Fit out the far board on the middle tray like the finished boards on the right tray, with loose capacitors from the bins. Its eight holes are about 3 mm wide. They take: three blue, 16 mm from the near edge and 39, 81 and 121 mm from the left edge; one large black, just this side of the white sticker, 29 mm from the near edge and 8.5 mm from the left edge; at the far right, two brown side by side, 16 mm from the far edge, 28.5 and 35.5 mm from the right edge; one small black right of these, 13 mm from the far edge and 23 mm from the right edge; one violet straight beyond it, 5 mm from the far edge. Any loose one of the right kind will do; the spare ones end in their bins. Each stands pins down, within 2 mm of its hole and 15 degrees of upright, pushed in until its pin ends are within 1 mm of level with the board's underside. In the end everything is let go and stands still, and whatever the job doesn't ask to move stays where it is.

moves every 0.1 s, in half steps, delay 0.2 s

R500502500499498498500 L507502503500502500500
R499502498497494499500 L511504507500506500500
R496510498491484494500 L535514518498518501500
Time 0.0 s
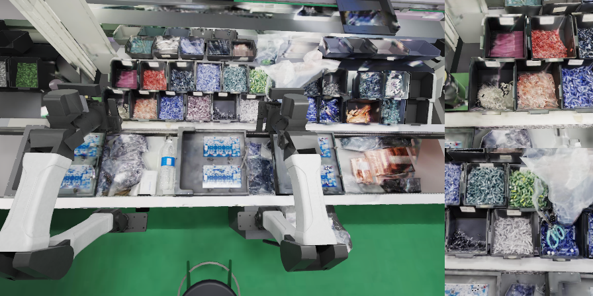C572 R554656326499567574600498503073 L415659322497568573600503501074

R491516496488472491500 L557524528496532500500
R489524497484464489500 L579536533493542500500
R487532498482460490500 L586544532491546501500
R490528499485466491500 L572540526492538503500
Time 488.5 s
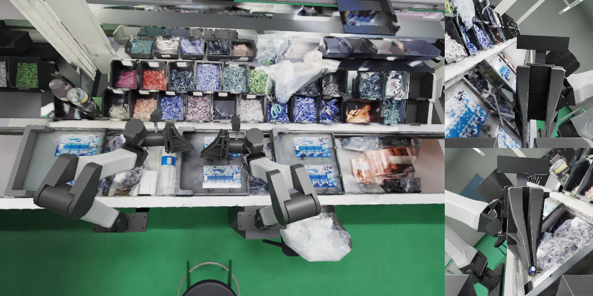C572 R493676300400502505505572569024 L485678304599505510510425435003

R499486494 L501466483515510493497
R500488496 L502464487515508493497
R501492497 L504464491515508493497
R499496498 L504466495516506492497
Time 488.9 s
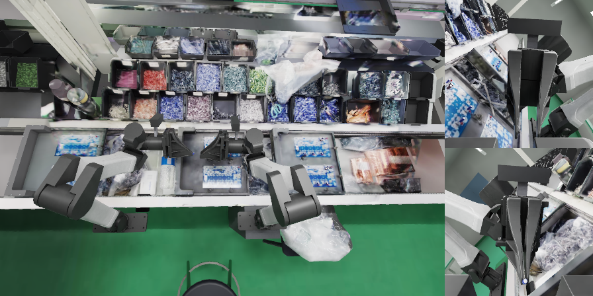C572 R492675300400501504504572570024 L484679299600504503505424436003

L505470497516506492497
L507474500515504493497
L508476505511502495497
L508476509511502495497
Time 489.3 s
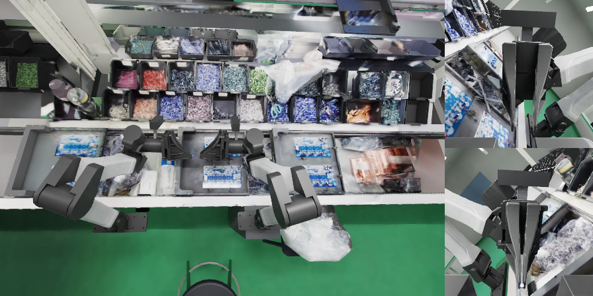C572 R492675299400501503503571570024 L484679296600503500502425434003

L506476510511500495497
L507476512511500495497
L507476512511500495497
L508474514511500495497
L508476514510500496497
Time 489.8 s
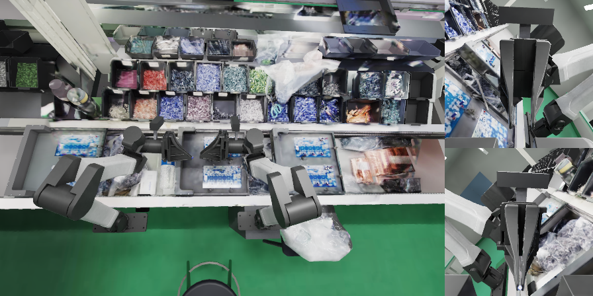C572 R492675299400501503503571570024 L484679295600502499501425434003

L506478513510500496497
L504478514510500496497
L504482510507500496497
L501488506
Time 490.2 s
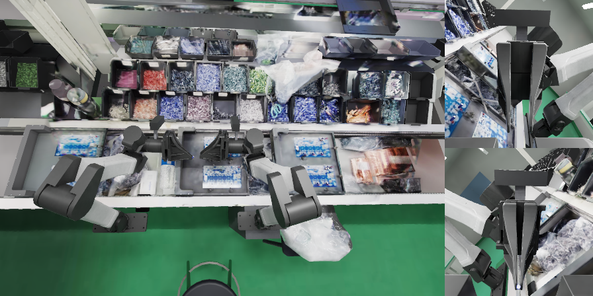C572 R492675299400501503503571570024 L484678296600502499500427432003

L499494503
L500500500
hold
hold
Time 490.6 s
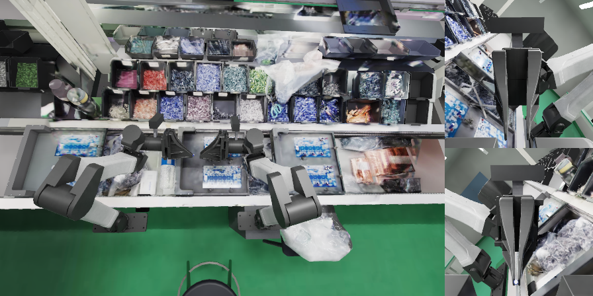C572 R492675299400501503503571570024 L485676297600500499499428430003

R498498501
R496498500
R488498500
R482498502
R482498504
R482496509
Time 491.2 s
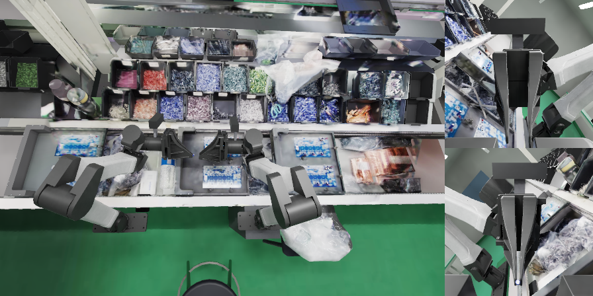C572 R491675298400501501502571570024 L485676297600500499499429430003

R483496511500506500500
R482496513500506500500
R485496514500506500500
R486496516500506500500
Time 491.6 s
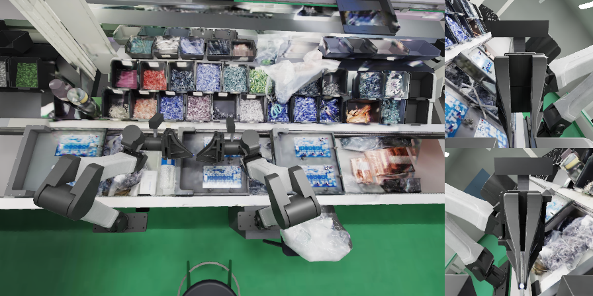C572 R488675297400501500501571570024 L485676297600500499499429430003

R488498515
R491498515
R493498516
R495498515
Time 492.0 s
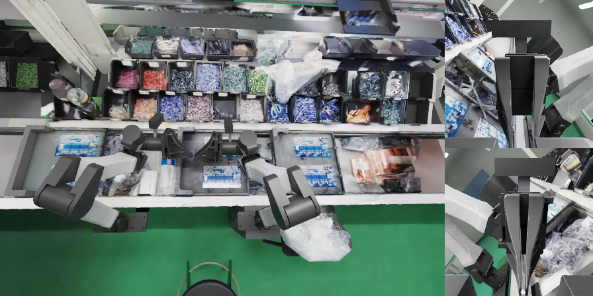C572 R487674297400501501501571571024 L485676297600500499499429430003

R497500514
R496500512
R496500512
R497502511
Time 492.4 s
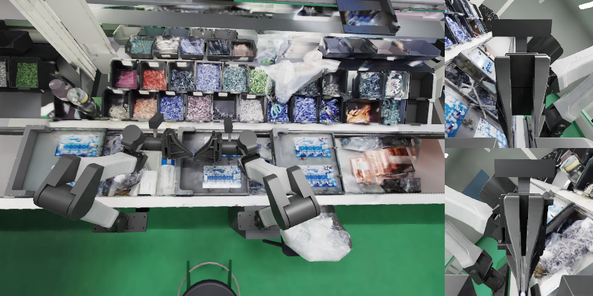C572 R486674297400501501502570571024 L485676297600500499499429430003

R500504507
R500506504
R499506503
R501506502
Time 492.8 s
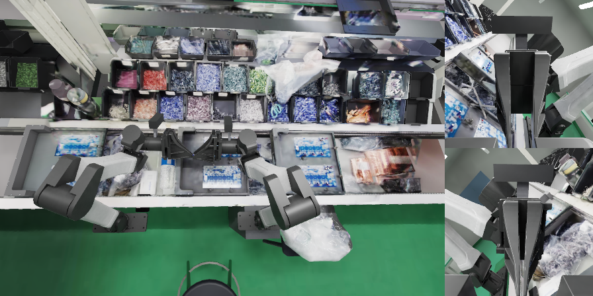C572 R486673298400501503502570571024 L485676297600500499499429430003

R500504500
hold
hold
hold
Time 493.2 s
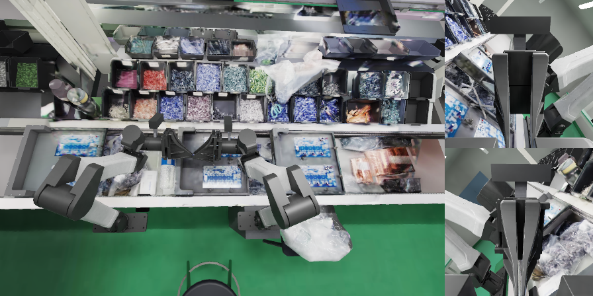C572 R486674298400501503503571571024 L485676297600500499499429430003

R500502500500500500475
R500502500500500500475
R500500500500500500490
hold
hold
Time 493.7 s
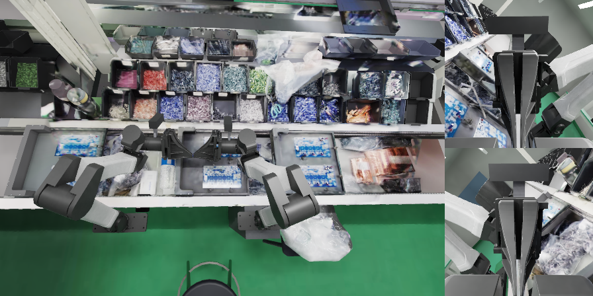C572 R486674299400501503503571570003 L485676297600500498499429430003

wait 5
L500502500498498501521
L500502500498500501521
L498500501500500500517
hold
hold
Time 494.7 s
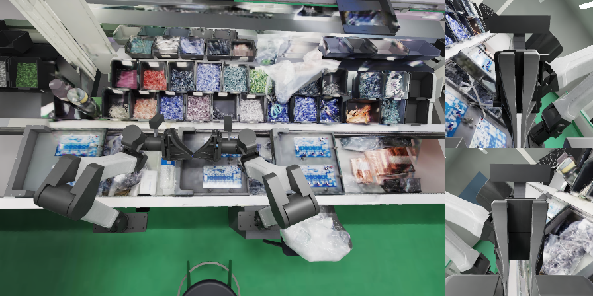C572 R486674299400501503503571570003 L485676297600500498499428431025

hold
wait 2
R503498501 L498500501
R508494505 L488500500
R511490510 L479500501
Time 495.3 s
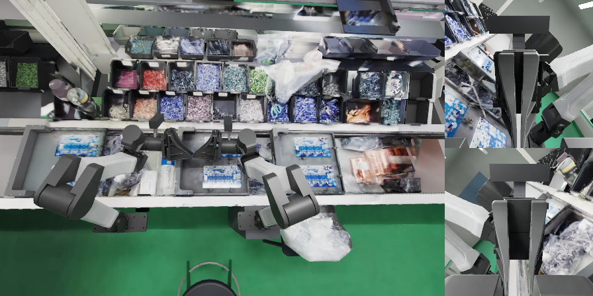C572 R486674299400501503503571570003 L485676297600500498499428430024

R509486518496506498497 L466502502502498503500
R509482530496510498497 L455504504505498504500
R492488540494522494497 L461500510521498503500
R478496551492532491497 L469494515538498505500
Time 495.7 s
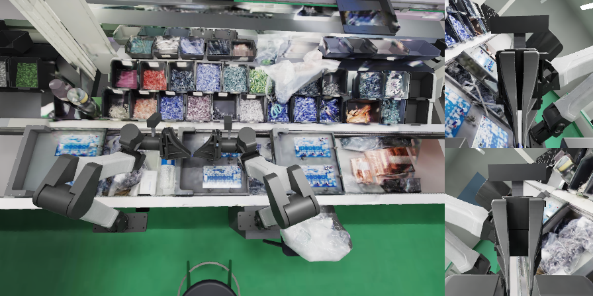C572 R486674299400503504505574567003 L482677298600501499500427432024

R470510554491542485497 L479496520550498509500
R464516553491546482497 L486494530566496508500
R470522554495548477497 L488488541580498507500
R476524557496548474497 L486492546579496510500
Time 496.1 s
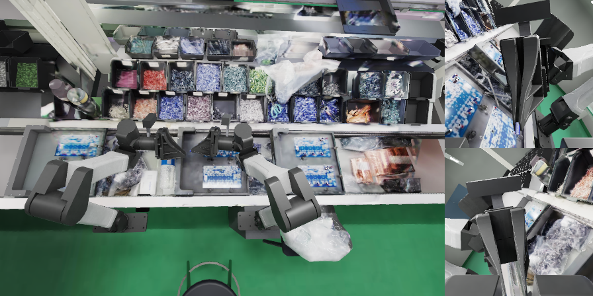C572 R483677305402512516519580557003 L477681299600507501505430429024

R484528554499550472497 L483502546578496513500
R491530550500548469497 L482508547581496513500
R500532545502546466497 L479514546582498515500
R507530542504546465497 L477516543579500517500
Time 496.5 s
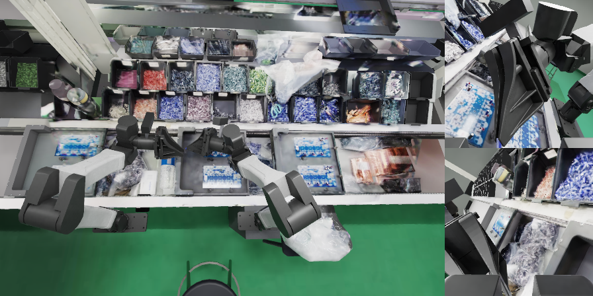C572 R479684309410529534542579544003 L475684302599512502508452413024

R516528537507544463497 L478514540574502517500
R523526533509542461497 L479510539571502515500
R530522529512540459497 L483498537558502511500
R535520526514538458497 L487492529542500507500
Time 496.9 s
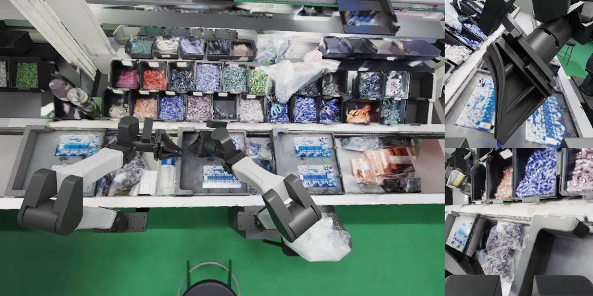C572 R480692311427549547565570530003 L472690304598520504508477403024

R540514522516536457497 L491486524529498505500
R546510521518534456497 L494482520521496503500
R551502518519532455497 L494482518515496502500
R554496516521530454497 L493480516513496502500
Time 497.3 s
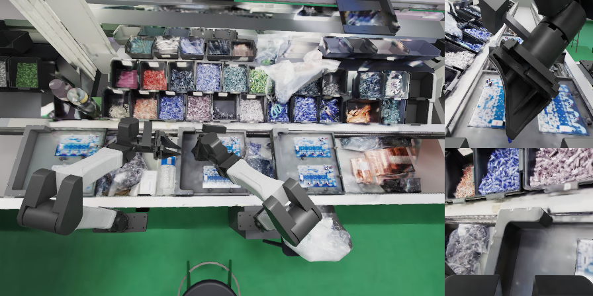C572 R484698310448563557584551519003 L471692307597522505506493400024

R558488514524528455497 L495480515513496502500
R560482513525526456497 L496484512510496501500
R562476509526524455497 L496490509
R559472508526522458497 L497496507
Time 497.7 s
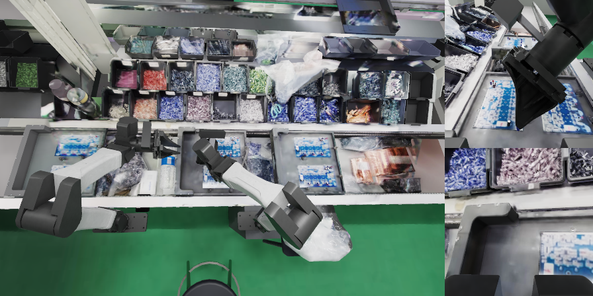C572 R492701309473570566596527510003 L470690308597522507507498400024

R542472511522516470497 L499498503
R534480517520512478497
R528490515516510483497
R522494510510506486497
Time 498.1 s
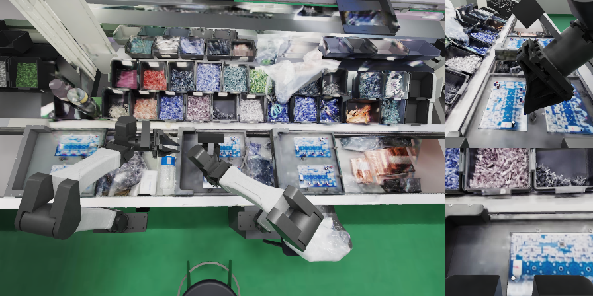C572 R500700308493568573600506504003 L470690309597522508509500400024

R518504506508504490497
R514512503505500492497
R514522500501500494497
R518530496497500492497
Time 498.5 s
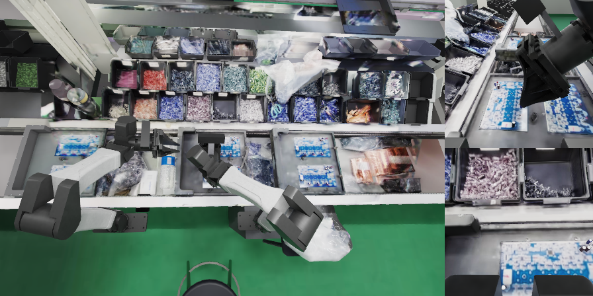C572 R502698310498563577600502500003 L470690309597522508509500400024

R524534492496500490497
R524534492495500489497
R525536494495500489497
R525534494495500489497
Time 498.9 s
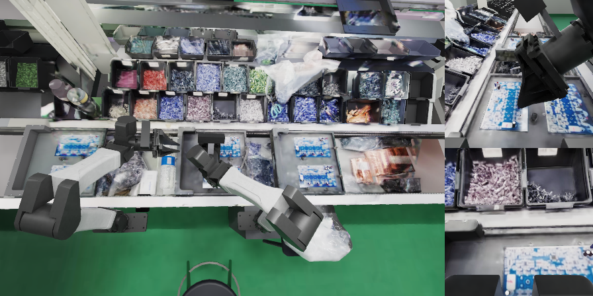C572 R501698311497562579600504501003 L470689309597522508509500400024

R527534495494500490497
R527532495494500490497
R525530494495500491497
R521530492495500491497
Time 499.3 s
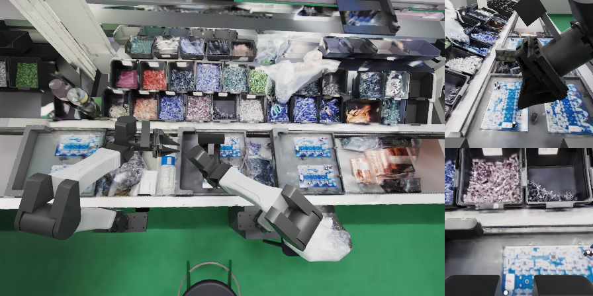C572 R501699311497561579600503501003 L470689309597522508509500400024

R521530492495500491497
R521528492495500491497
R517524494495500491497
R510514496
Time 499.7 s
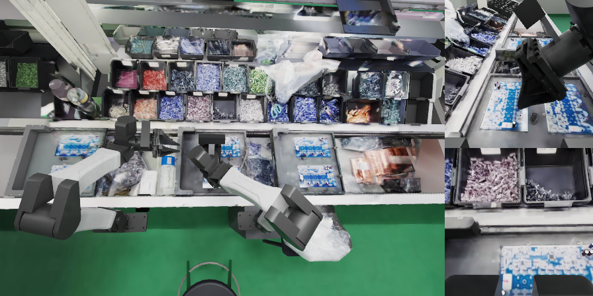C572 R503700311498562579600502501003 L470689309597522508509500400024

R504506500
hold
hold
hold
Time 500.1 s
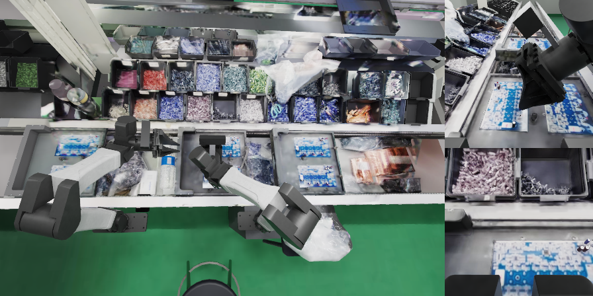C572 R504702311500563578600499501003 L470689309597522508509500400024

hold
R499506498499502503497
R498512497499504506497
R498514497
R499512498
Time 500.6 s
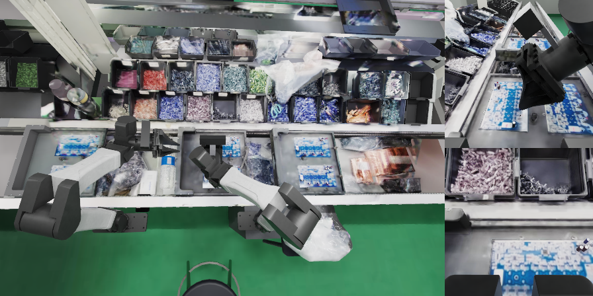C572 R505703311500563578600499501003 L470689309597522508509500400024

R497508499
R497506499
R497506499
R496506500
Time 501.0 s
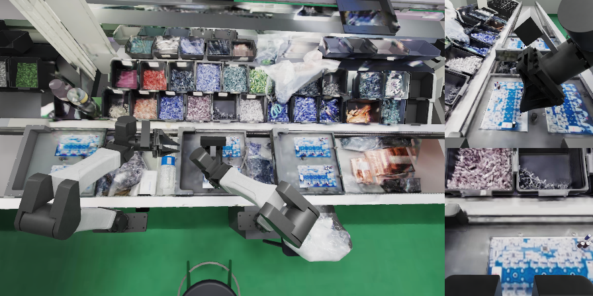C572 R505705310500563577600499501003 L470689309597522508509500400024

R496504500
R497504499
R497502499
R497504499
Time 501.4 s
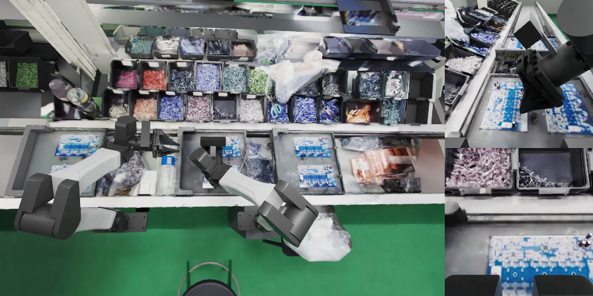C572 R505706310500563577600499501003 L470690309597522508509500400024

R496504500
R497504499
R499504498498502501497
R499504498
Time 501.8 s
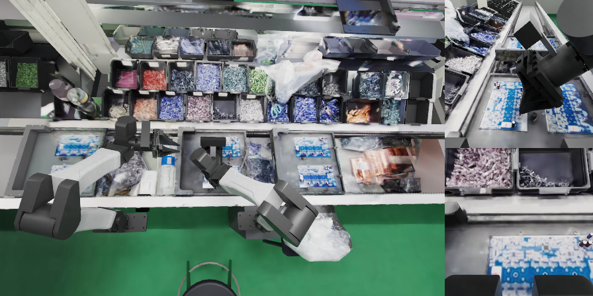C572 R505706310500563577600500501003 L470690309597522508509500400024

R499504498
hold
hold
hold
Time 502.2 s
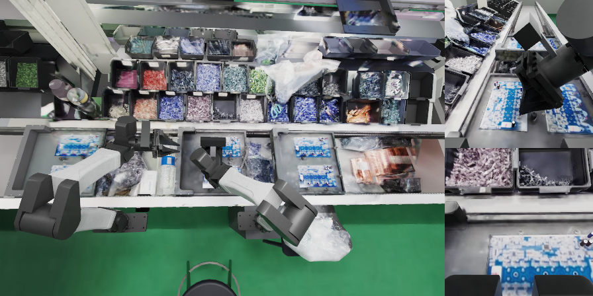C572 R505707310500563577600500500003 L470690309597522508509500400024

hold
hold
L501498502
L501496502
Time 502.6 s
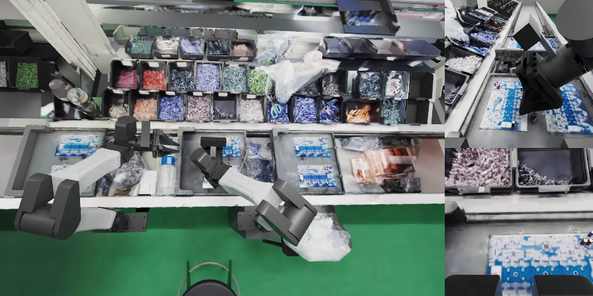C572 R505707310500564577600500499003 L470690309597522508509500400024

L501486506
L503476512499500503500
R498500501500498500521 L505454520499500503500
R498500501500498500521 L508430535507498503500
R498500501500498500517 L510408543512496504500
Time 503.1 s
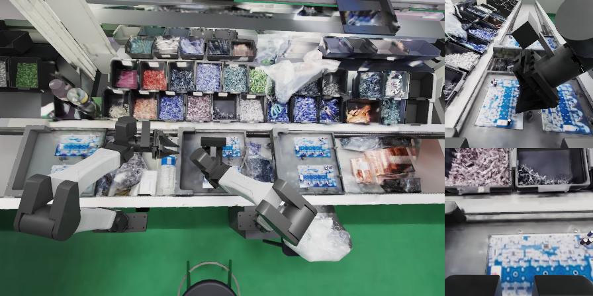C572 R505707310500564577600500499005 L470690307597524507509494401024

R498498501 L511400540513496506500
L511404533511496507500
L510406527511496510500
L509418523509494511500
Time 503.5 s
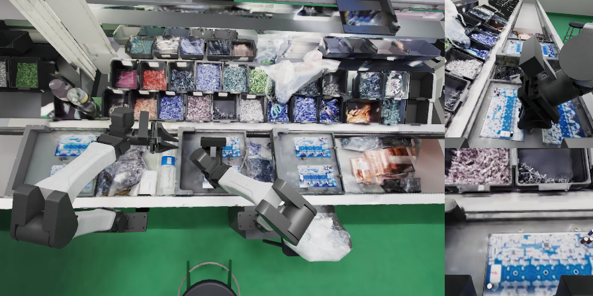C572 R505707310500564577600500499024 L470678310596526507509493401024

R498496501 L509428523510494513500
R498490501 L511452526509494518500
R499484503 L512474528506492522500
R498476501 L514496534507492526500
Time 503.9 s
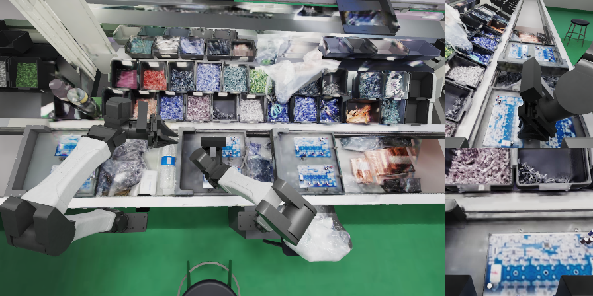C572 R505707310500564577600500500024 L471667310595531508511492401024

R495464503 L512516538505490530500
R491442496505500504500 L510536539504490533500
R485424491507500507500 L508548535503492536500
R489410490504498510500 L506552532504492537500
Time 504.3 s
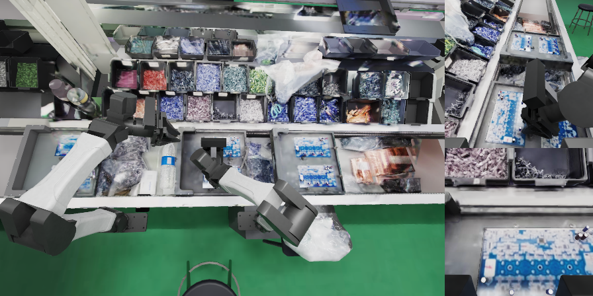C572 R507708308503567575600496500024 L474666311591541510514493401024

R494406490499496510500 L503552531504494537500
R511418491490490511500 L499550529506494536500
R516434492486484511500 L498546527507496531500
R520448495485484509500 L499538524508498528500
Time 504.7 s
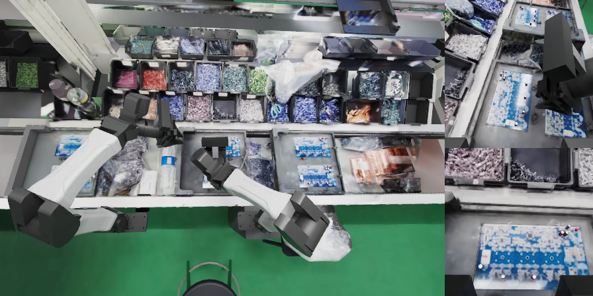C572 R510699304503570571600493503024 L475674312582556510517492402024

R513456494486482508500 L498532523506498525500
R506460494489482509500 L499528522505500523500
R501460497492484510500 L499522522505500520500
R497462499496486509500 L501518521508500516500
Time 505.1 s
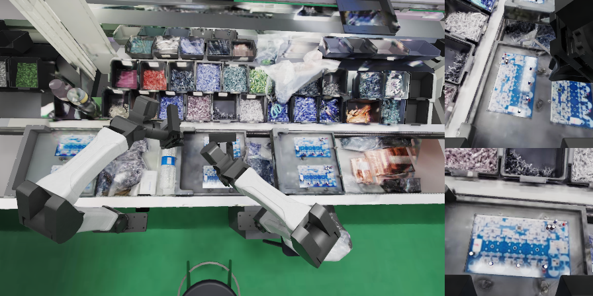C572 R516694301499578563599494509024 L474680312575565511519495402024

R497462502498490508500 L503514520507500515500
R498464504501492509500 L501516516505502516500
R495466508503496508500 L501520516505502516500
R494468509505496509500 L501518516505502516500
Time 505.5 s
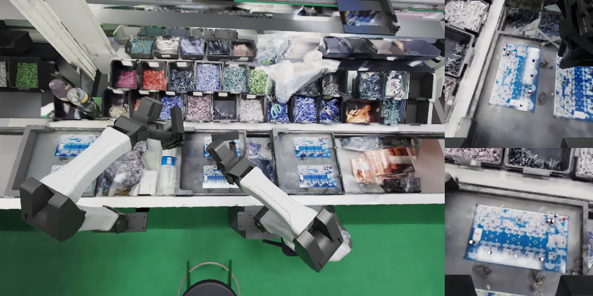C572 R517693299495582557599496515024 L474682312571570511519497402024

R492470510505498509500 L503514517506502513500
R493470511507500507500 L502512515505502511500
R493470511507500507500 L502510515504502510500
R493470511506502506500 L502508515503502508500
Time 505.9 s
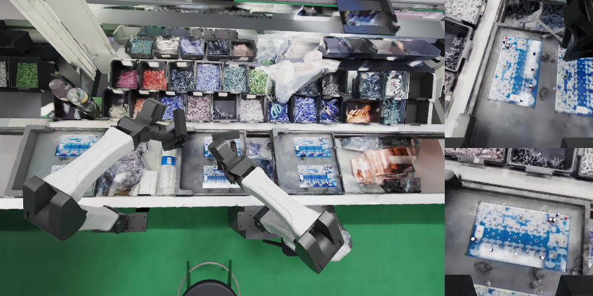C572 R517692299493583556598497517024 L473684312567573512519498402024

R495474510506502506500 L502506515501502506500
R497486507 L505506516501502506500
R501496502 L505504516503502505500
L505504516503502505500
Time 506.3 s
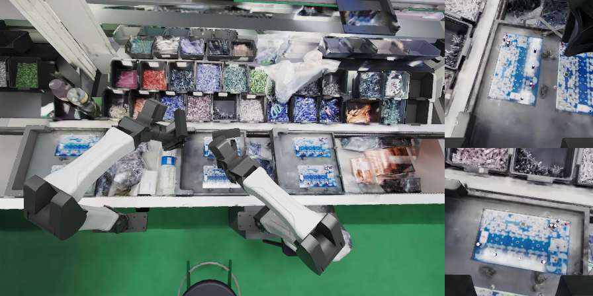C572 R517689300491581558599499517024 L473685312566574512519498402024

L504500514
L504498510
L501500506
L500500500
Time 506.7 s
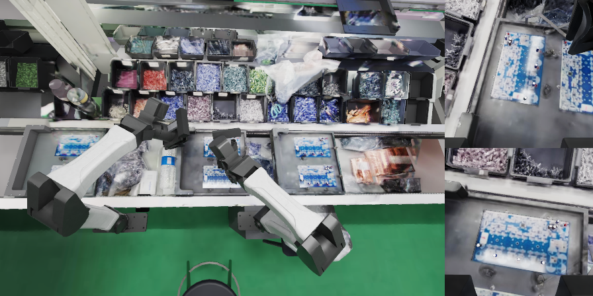C572 R517689300490581558599500517024 L473685313565575512519499402024

hold
hold
hold
R498500501498502501476 L498500501500498500500
R497502499498504501476 L497498502498494501500
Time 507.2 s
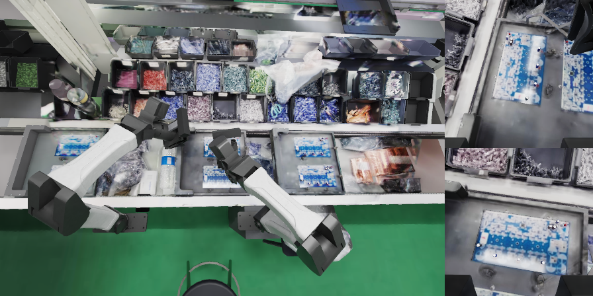C572 R517689300490581558599500517024 L473685314565575512518500402024

R489502502491516505490 L486494508498482504500
R482504502486526511500 L478490514497470507500
R473506505481536514500 L469482519495456508500
R472512503477542516500 L464474525497446507500
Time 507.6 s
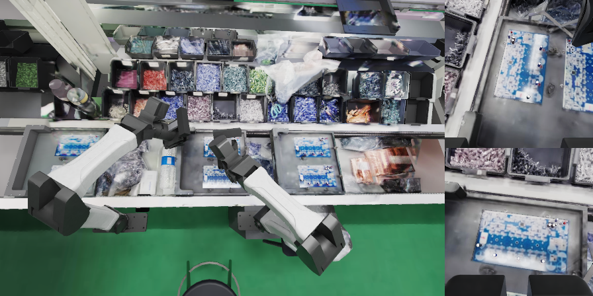C572 R516688300492582557599501513000 L473685314563577514521500402024

R468514506476546518500 L460466527499442506500
R468514506477548519500 L459458528501440502500
R466514507478550518500 L460450530504438500500
R466514507479552515500 L457448529506436499500
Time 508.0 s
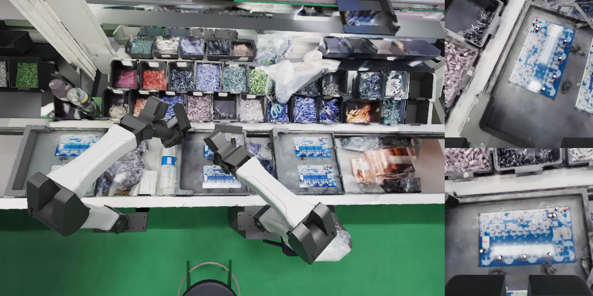C572 R513689301497587549599508493000 L469685316554581523541499409024

R466514509479554515500 L455448530507434496500
R467516511481554514500 L455448530509434495500
R470518512481554512500 L455448530509434492500
R471520513480556510500 L456446532511436491500
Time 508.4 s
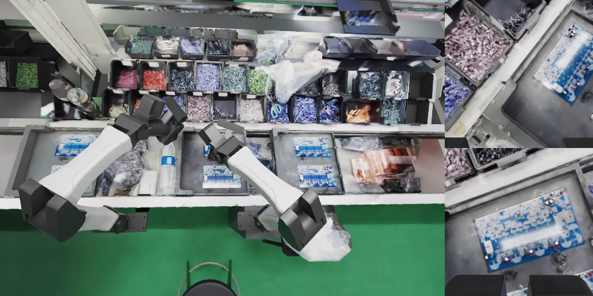C572 R509690302502592540594512467000 L464682318543583536564500423024

R472520515482556509500 L459446528513440490500
R472522515484556508500 L462448526514444489500
R474522516484556508500 L470454521513458490500
R474524516484558505500 L478462514511468491500
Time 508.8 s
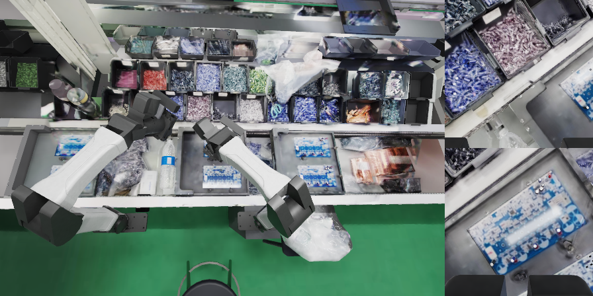C572 R505692304508595530581511443000 L459678321531582549583502444024

R477526516485558502500 L483468511509480492500
R478528518485558502500 L488472507507486493500
R479530520487558501500 L490472506507490493500
R481532519487558498500 L493472507507492493500
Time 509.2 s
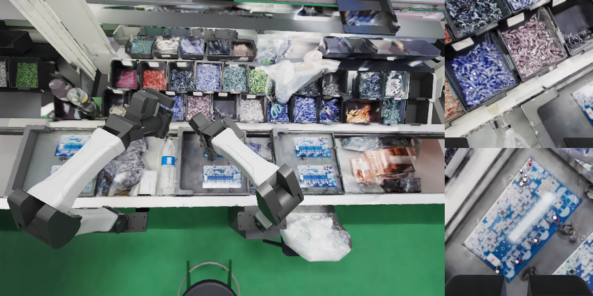C572 R501694306514597520562507422000 L457676323526580554589502454024

R484534517489554497500 L493472507507492493500
R488538515491548496500 L494474506507494493500
R492542510492534498500 L496482505506496494500
R496542505493524497500 L499492503
